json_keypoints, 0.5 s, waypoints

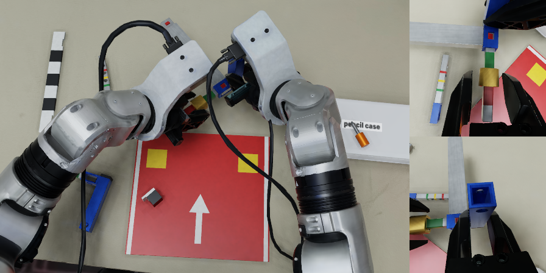R 421 1 91, 51 60 -62, 77 -64 1, 16. L 369 46 72, 54 -47 -69, -64 -77 2, 34. Camera 99 -29 689, 34 8 -94, 23 -97 0
{"right": {"points": [359.7, -70.8, 164.9, 406.9, 12.8, 90.7, 434.4, -10.2, 91.0]}, "left": {"points": [303.4, 102.1, 155.0, 351.5, 25.1, 72.0, 385.9, 66.2, 71.2]}}

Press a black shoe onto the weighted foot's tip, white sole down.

{"right": {"points": [359.7, -70.9, 165.0, 413.1, 7.5, 90.9, 428.5, -5.3, 91.0]}, "left": {"points": [297.2, 122.8, 178.5, 350.0, 43.1, 100.9, 385.0, 85.8, 100.4]}}
